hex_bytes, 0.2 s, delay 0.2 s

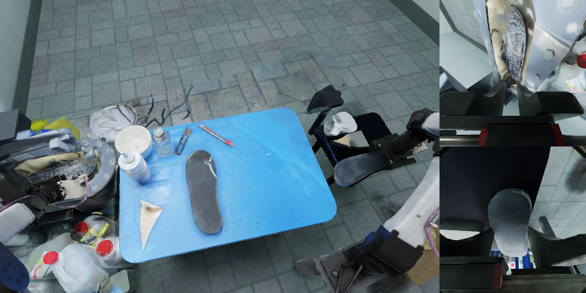R 613 823 377, 6 100 1, 27 0 -96, 73. L -570 739 250, -19 74 65, 21 67 -71, 24. Camera 860, 0 88 47, 100 0 0

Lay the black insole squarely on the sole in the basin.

7FB8026298037E97D89F494A7E663583C85D88D4F2
